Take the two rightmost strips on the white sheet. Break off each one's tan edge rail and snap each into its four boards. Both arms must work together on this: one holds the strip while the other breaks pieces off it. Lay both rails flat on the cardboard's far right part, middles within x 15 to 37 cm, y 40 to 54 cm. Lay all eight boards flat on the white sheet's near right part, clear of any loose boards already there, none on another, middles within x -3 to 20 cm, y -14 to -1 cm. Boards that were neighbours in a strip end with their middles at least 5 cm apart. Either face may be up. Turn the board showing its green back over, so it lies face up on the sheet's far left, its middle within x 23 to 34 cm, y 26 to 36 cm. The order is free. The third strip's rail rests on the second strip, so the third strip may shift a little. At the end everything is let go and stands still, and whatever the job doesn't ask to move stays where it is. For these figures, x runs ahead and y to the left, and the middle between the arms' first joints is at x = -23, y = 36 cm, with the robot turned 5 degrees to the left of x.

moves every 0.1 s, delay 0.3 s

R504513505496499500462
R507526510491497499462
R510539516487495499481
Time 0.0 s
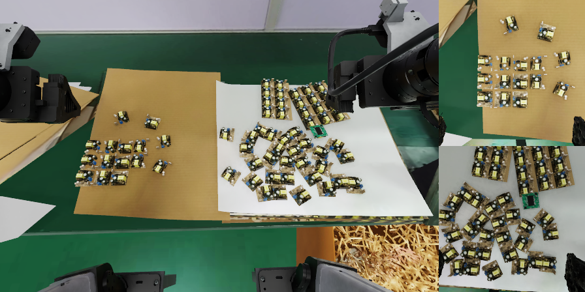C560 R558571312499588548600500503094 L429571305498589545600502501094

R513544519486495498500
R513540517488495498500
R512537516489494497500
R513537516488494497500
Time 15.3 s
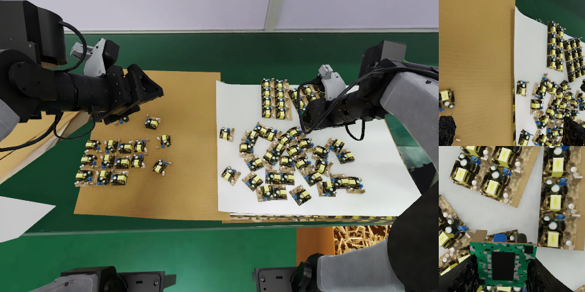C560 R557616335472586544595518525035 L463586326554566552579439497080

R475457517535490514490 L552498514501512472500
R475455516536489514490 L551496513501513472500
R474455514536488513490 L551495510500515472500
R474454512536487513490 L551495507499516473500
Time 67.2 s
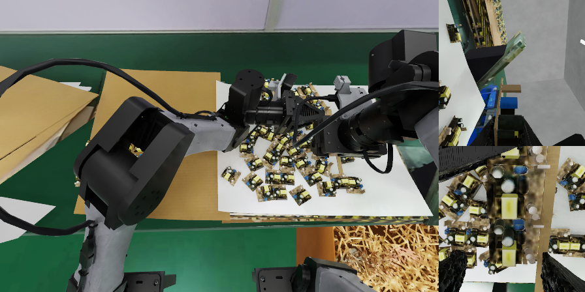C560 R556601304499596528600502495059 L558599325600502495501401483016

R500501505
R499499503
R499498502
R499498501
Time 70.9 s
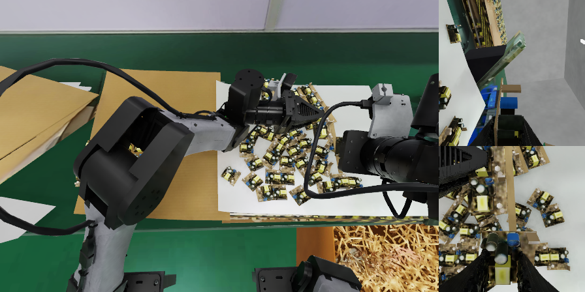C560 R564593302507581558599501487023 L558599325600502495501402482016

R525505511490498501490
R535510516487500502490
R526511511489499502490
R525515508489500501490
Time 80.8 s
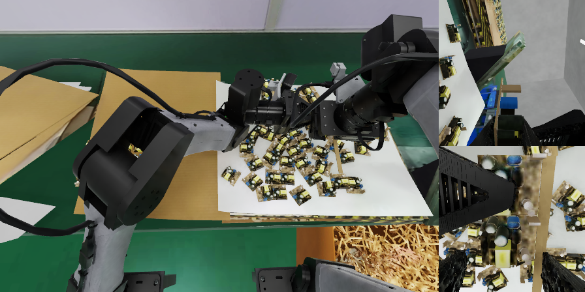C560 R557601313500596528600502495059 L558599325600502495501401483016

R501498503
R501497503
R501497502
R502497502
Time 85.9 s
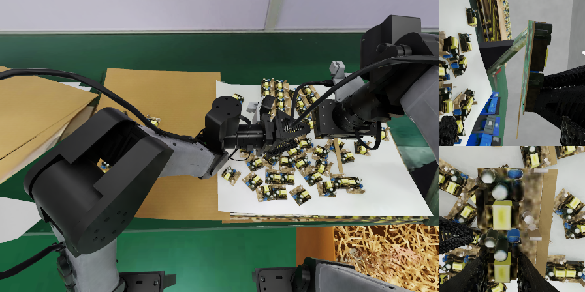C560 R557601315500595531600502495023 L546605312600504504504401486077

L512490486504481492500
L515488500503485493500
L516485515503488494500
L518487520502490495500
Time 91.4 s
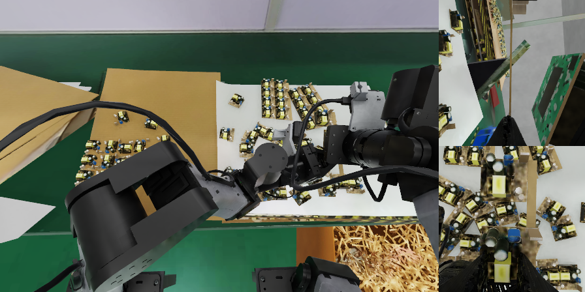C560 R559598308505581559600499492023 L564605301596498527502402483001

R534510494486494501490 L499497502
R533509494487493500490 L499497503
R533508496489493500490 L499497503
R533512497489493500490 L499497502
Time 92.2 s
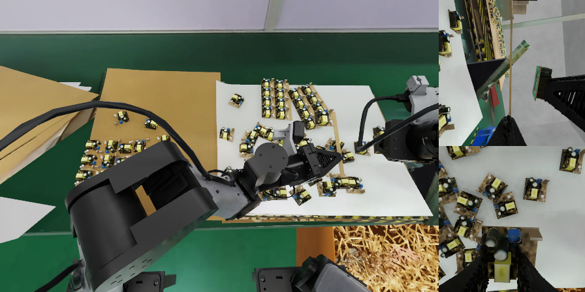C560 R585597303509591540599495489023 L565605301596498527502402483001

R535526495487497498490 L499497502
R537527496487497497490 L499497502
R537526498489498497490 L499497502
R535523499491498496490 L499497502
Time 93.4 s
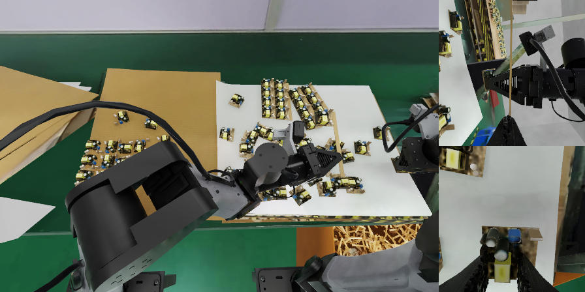C560 R609617301508599514600492494023 L565605301596498527502402483001

R509515502 L499498501
R508516502 L499498501
R506514501 L499498501
R505511499497499501490 L499497501
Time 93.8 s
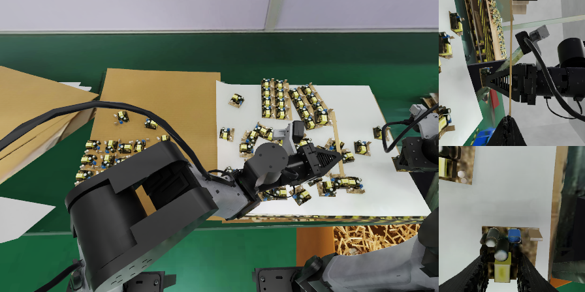C560 R611619302510598515599491494023 L564605301596498528502402483001

R503510498497499501490 L499498501
R503510498497499501490 L499498501
R503509498 L499498500
R503509498 L499497501
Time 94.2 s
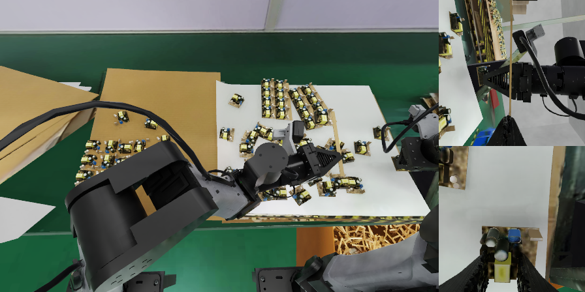C560 R612620303510598515599491494023 L564605301596498528502402483001

R503509498 L499498501
R502509498 L499498500
R502507498 L499498500
R502504499 L499498500
R501502499 L499498500
R501502499 L499498500
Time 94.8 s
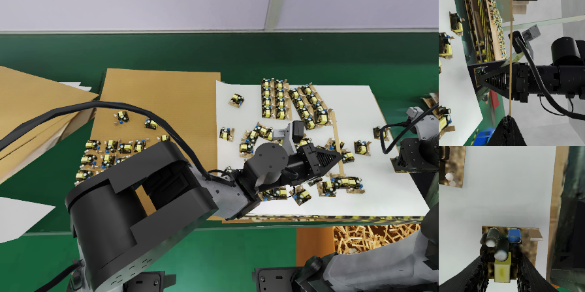C560 R612622303509599513600491495023 L564605301596498528502402483001

R501502499 L499497500
R501502499 L499498500
R501502499 L499498500
R501502500 L499498500
L499498500
L499498500
L499498500
L499498500
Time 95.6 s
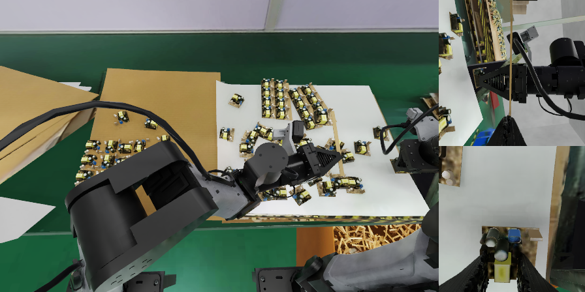C560 R612623303509599513600491495023 L564605302596498528502402483001

L499498500
hold
hold
hold
R500504500
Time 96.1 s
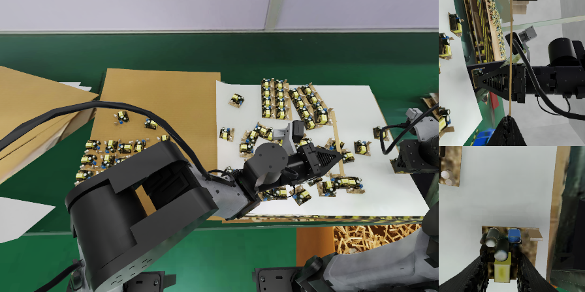C560 R613623303509599513600492495023 L564604302596497528502402483001

R500508501
R499512500
R497515499
R496516497
R497512498
R497512498
R497512498
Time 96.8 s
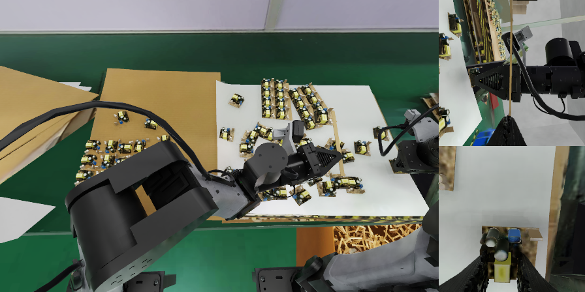C560 R613625303510599514599491495023 L564604302596497528502402482001

R496514497
R496511498
R496508498
R496506498
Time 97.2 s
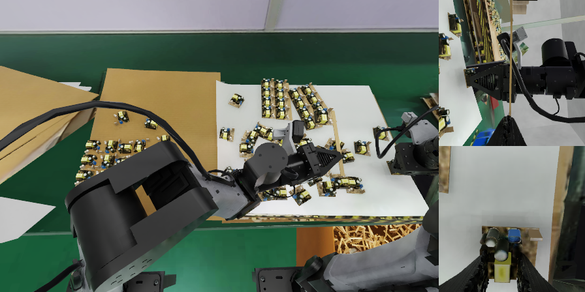C560 R613627303510599514599490495023 L564604302596497528502402482001

R496506497
R495506497
R495506497
R495506496
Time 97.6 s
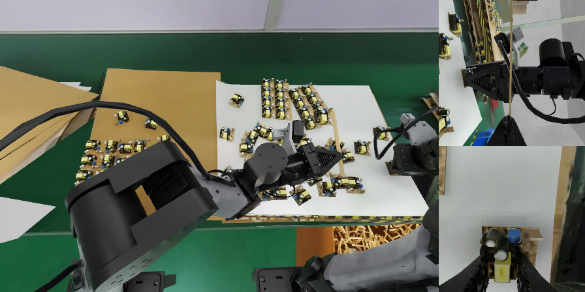C560 R614628304510599514599490495023 L564604302596497528502402482001

R495506496
R495506496
R495506496
R495506497
R496504497
R497502499
R497501499
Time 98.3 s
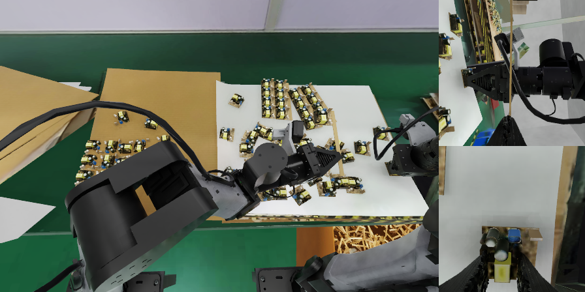C560 R613629303510599514599491495023 L564604302596497528502402483001

R498501499
R498501499
R498501499
R498501499
R498501499
R498501499
R498501499
R498501500
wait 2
R499478500500500501537
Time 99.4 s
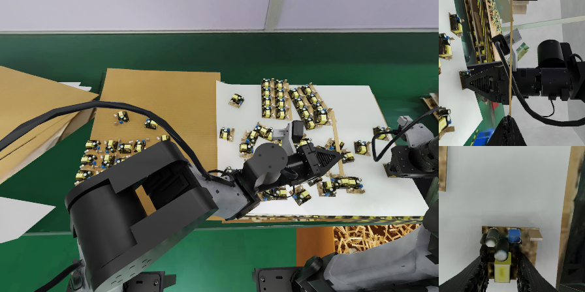C560 R613630303509599513600491495023 L564604302596497528502402483001

R499457500500500501537
R488440507502500501529
R476435511503500501500
R456440512503501503500
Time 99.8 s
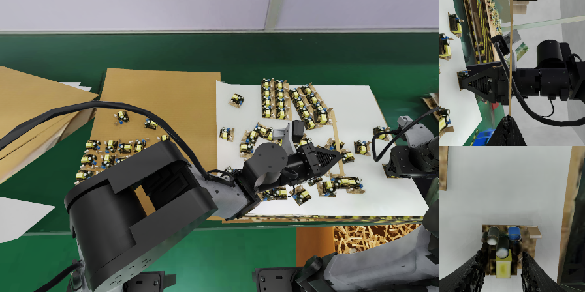C560 R613630303509599513600491495029 L564604302596497528502402482001

R443442515504501504500
R439442517506502505500
R441443516506504505500
R441445516507505506500
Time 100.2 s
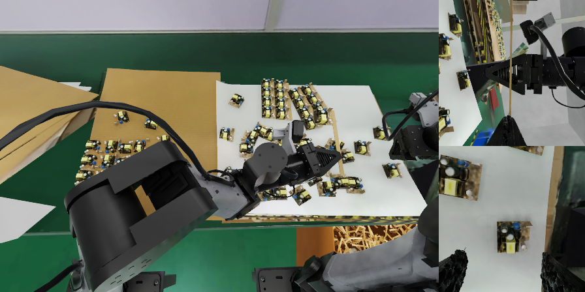C560 R608613308509598515600491497058 L564604302596497528502402482001

R439446516507505506500
R440456511507505506500
R443465506507505506500
R447473502507506506500
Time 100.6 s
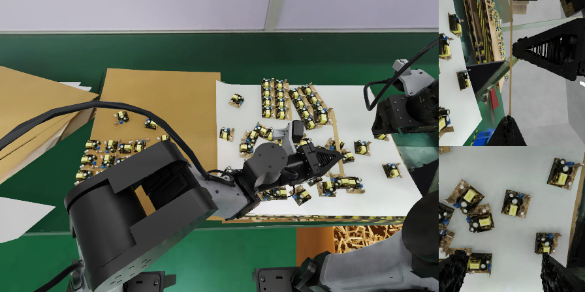C560 R594601316508598519600492499058 L564604302596497528502402482001

R449478501507505506500
R449483501507505505500
R452488499507505505500
R465491497505505504500
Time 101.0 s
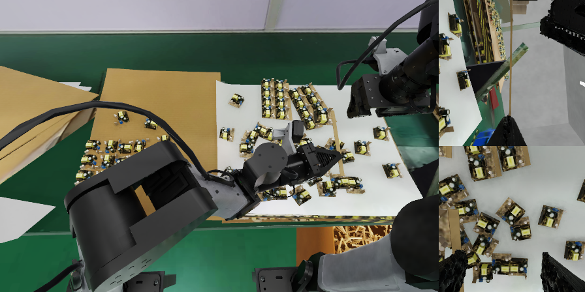C560 R575593322505597523600496499058 L564604302596497528502402482001

R479498501506505503500
R488502506506505502500
R490505507506504501500
R491500509507503501500
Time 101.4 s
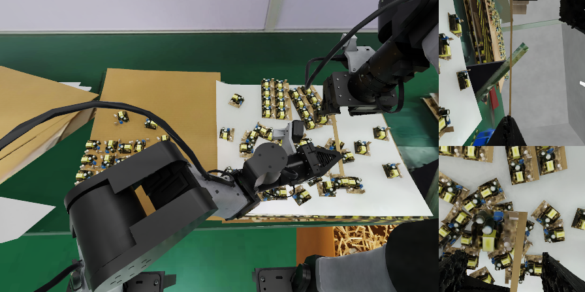C560 R562593322501597524600499498058 L564604302596497528502402482001

R494498510508502501500
R496497509508502501500
R497497508507502500500
R497496507507502500500
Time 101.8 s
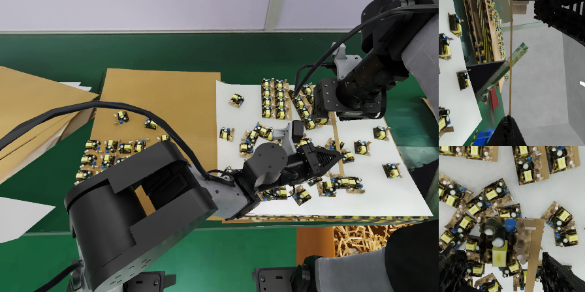C560 R559598322500597524600501496058 L564604302596497528502402482001

R497495507507502500500
R497496507506501500500
R497494506506501500500
R497492505506501500500
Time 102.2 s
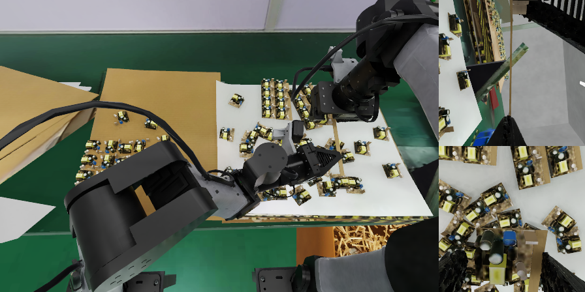C560 R559601324501597525600501495058 L564604302596497528502402482001

R496491504505501501500
R496490503505501501500
R496490503505501501500
R497490503505501500500
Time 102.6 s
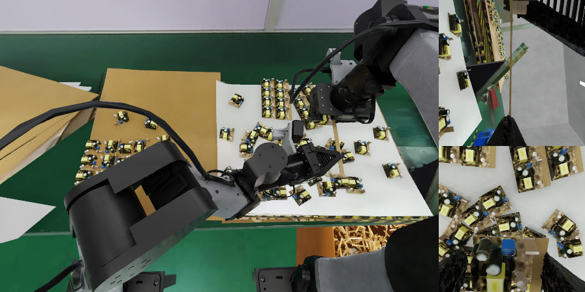C560 R560602325501597525600501495058 L564604302596497528502402482001

R497489503505501500500
R497490503505501500500
R496490502505501501500
R496490503505501501500
R496490502505501501500
R497489502505501500500
R496490502505501500500
R496490502505501500500
R496489502505501501500
R496489502505501501500
R496489502505501501500
R497489502505501500500
R497489502505501500500
R497489502505501500500
R496489502505501501500
R496489502505501501500
R497489502504501500500
R497489502504501500500
R497489501504501500500
R497489502504501500500
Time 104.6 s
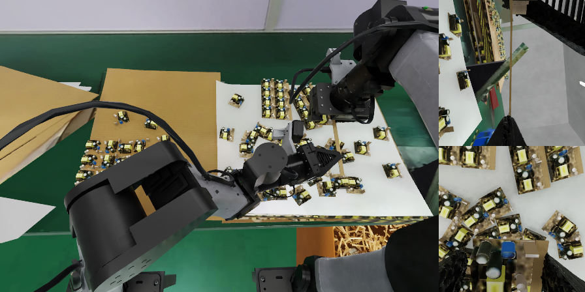C560 R559602325501597526600501495058 L564604302596497528502402482001

R497489502504500500500
R497489502504500501500
R497489502504500501500
R497489502504500500500
R497489501504500500500
R498489501504500500500
R497489501504500500500
R497489501504500500500
R498489501504500500500
R497489501504500500500
R498489501504500500500
R497488500504500500500
R496487499504500500500
R496487499504500500500
R496487499504500500500
R496488499504500500500
R496488499504500500500
R497489499504501501500
R497491500503501501500
R497493500
R497493500
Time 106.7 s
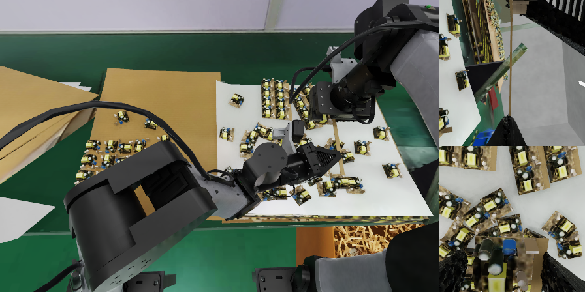C560 R559601325501596528600500495058 L564604302596496528501402482001

R497493500 L501502500
R497493500
R497493500
R497493500
R497494500
R497495500
R497496500
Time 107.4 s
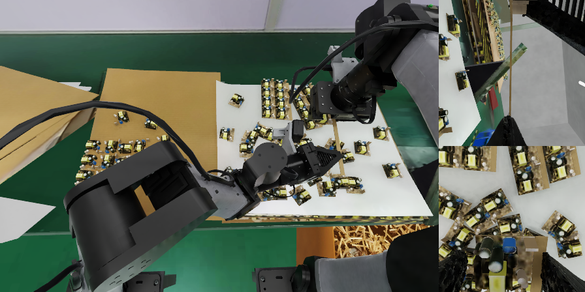C560 R559600325501596528600500494058 L564604302596496528501402482001

R498498501
hold
hold
hold
